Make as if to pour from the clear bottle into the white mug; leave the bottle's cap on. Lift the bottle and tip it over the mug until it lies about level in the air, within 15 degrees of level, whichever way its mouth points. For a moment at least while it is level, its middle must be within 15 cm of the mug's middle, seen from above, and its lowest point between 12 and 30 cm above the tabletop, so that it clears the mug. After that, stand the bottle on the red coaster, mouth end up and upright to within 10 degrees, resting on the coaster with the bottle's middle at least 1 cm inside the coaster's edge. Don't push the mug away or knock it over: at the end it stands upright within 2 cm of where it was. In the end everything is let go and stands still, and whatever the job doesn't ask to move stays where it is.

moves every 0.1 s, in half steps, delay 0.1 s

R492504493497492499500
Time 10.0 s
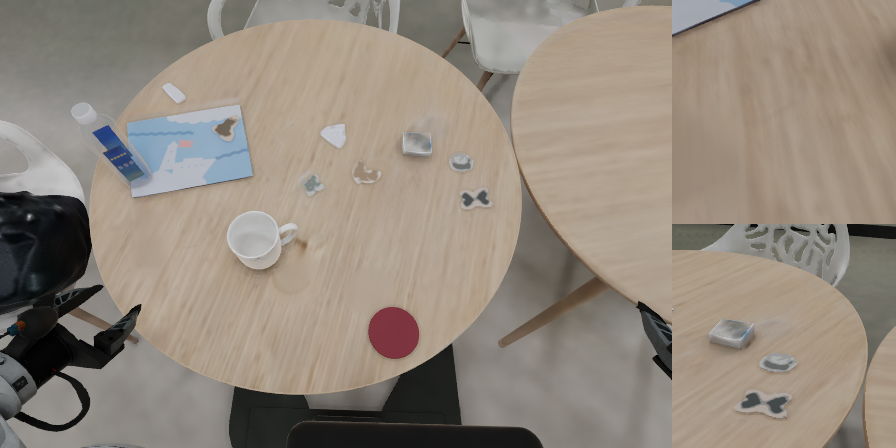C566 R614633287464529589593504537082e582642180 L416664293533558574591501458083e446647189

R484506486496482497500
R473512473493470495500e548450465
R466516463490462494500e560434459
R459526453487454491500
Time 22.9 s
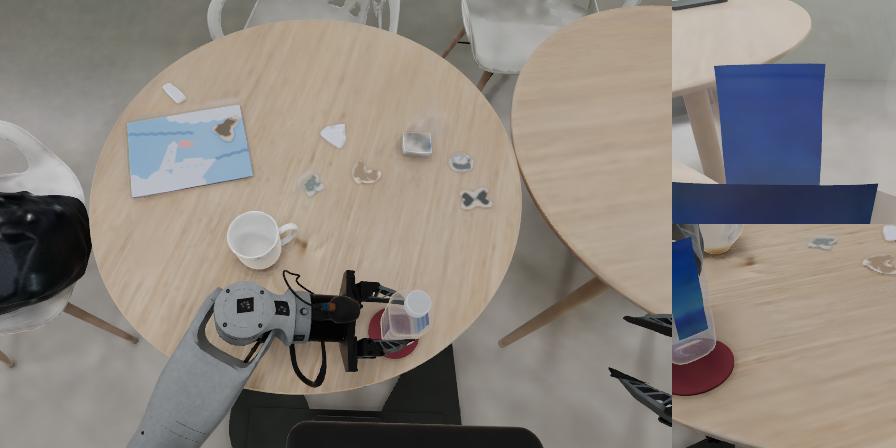C566 R598640270425544548555503583082e606613172 L536661282597526502502500400057e434651211

L502520499
L502514499
L502508499
L499504498
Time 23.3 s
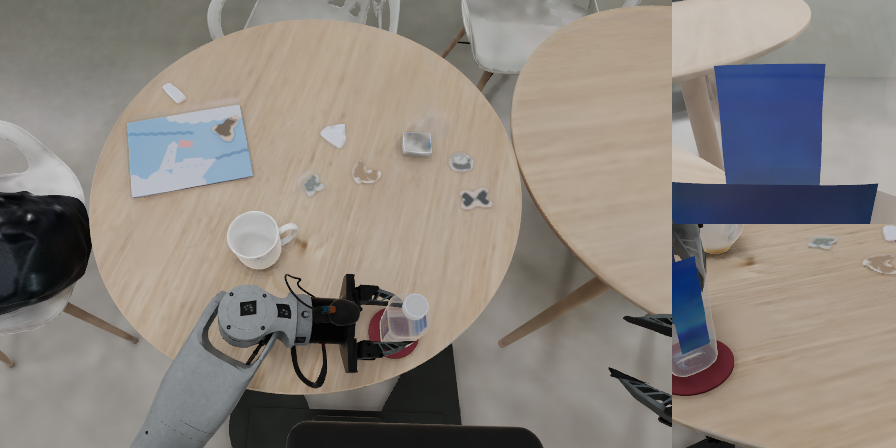C566 R598640270425544548555503583082e606613172 L536665281597526502502500400057e434651211

hold
hold
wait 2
L500500500500500500526
L500500500500500500526
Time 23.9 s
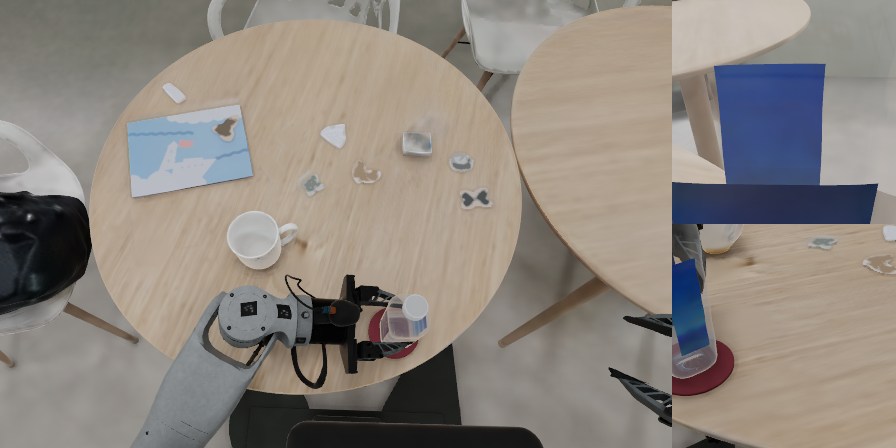C566 R598640270425544548555503583082e606613172 L536666281597526502502500400058e434651211

L500500500500500500522
L500500500500500500505
hold
hold
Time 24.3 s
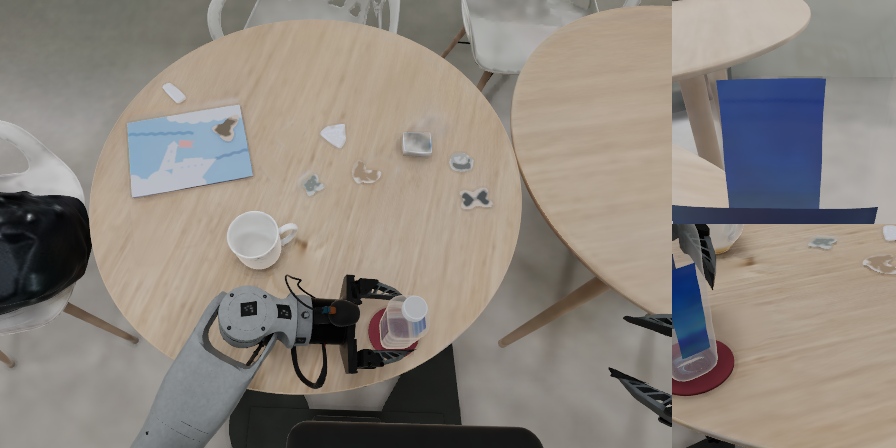C566 R598640270425544548555503583082e606613172 L536665281597526502502500400081e434651211

hold
L485500501
L470500499
L445500498
L428496498
L423492498
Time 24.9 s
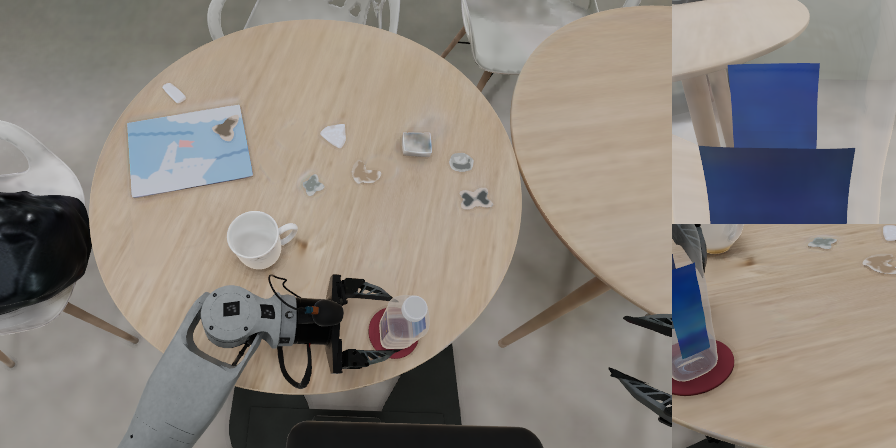C566 R598640270425544548555503583082e606613172 L529665281597525502502500400081e431649209

L429488497
L447490497
L463492498
L483496497
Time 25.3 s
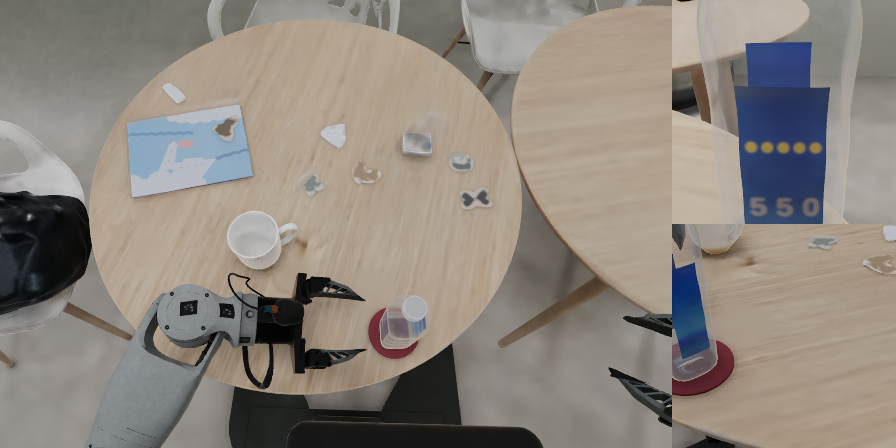C566 R598640270425544548555503583082e606613172 L516662281597525502502500400081e425644206

L495498498
hold
hold
hold
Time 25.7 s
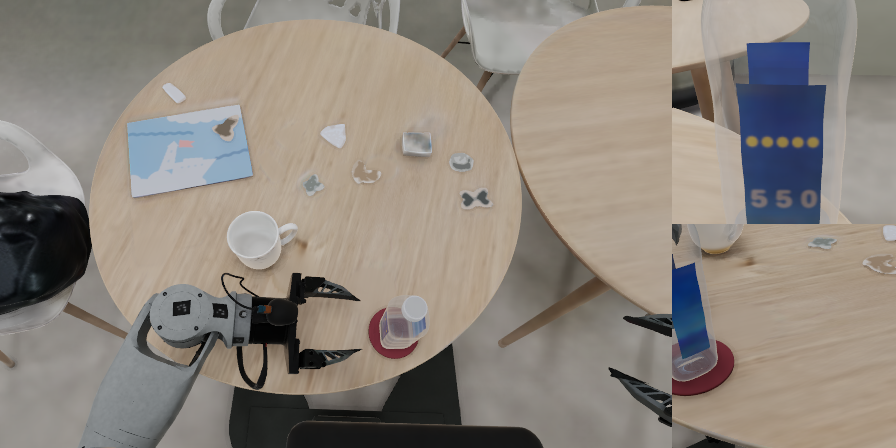C566 R598640270425544548555503583082e606613172 L515662281597526502502500400081e424644205

hold
hold
hold
hold
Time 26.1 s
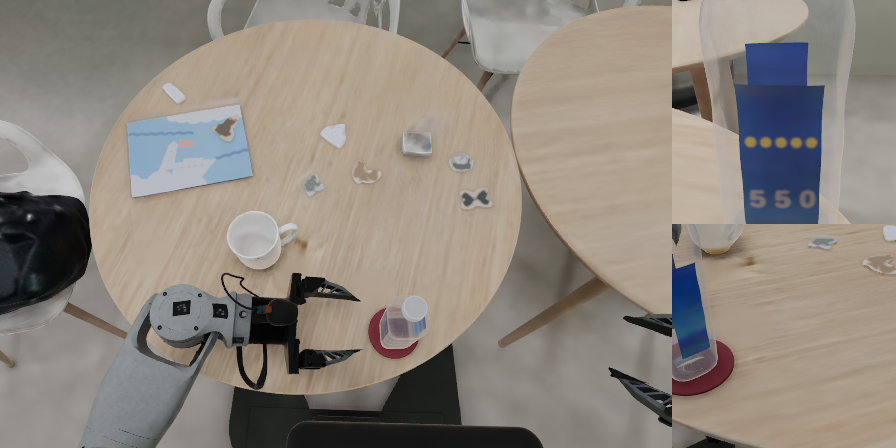C566 R598640270425544548555503583082e606613172 L515662281597526502502500400081e424644205

hold
hold
hold
hold
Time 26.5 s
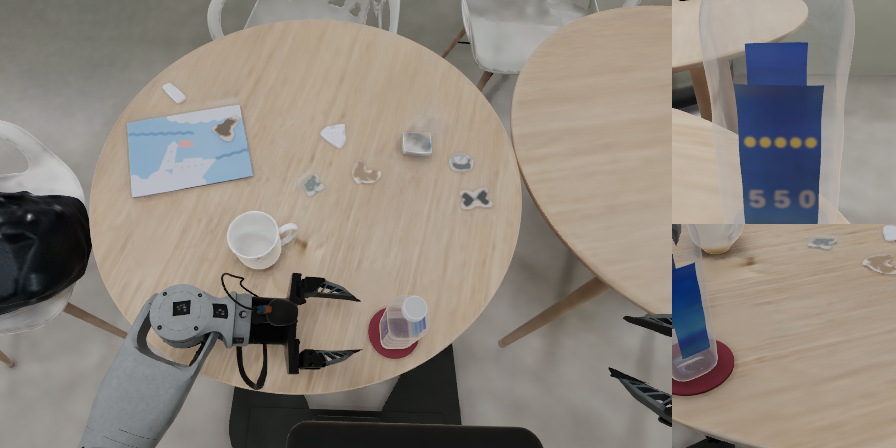C566 R598640270425544548555503583082e606613172 L515662281597526502502500400081e424644205

hold
hold
hold
hold
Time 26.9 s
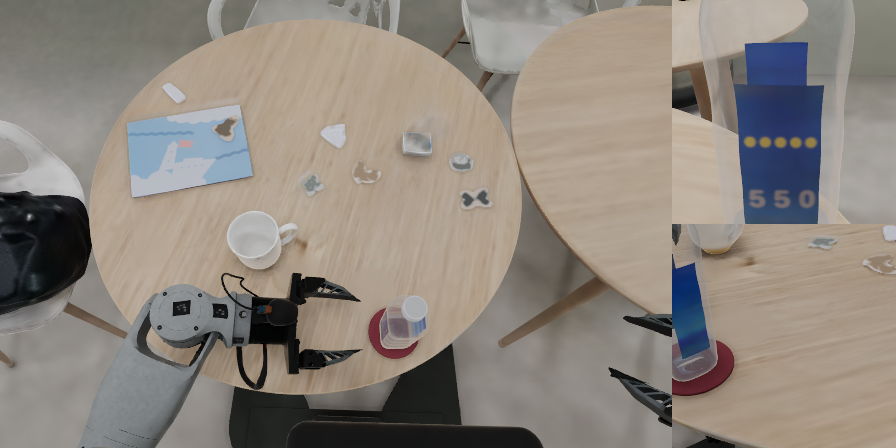C566 R598640270425544548555503583082e606613172 L515662281597526502502500400081e424644205

done
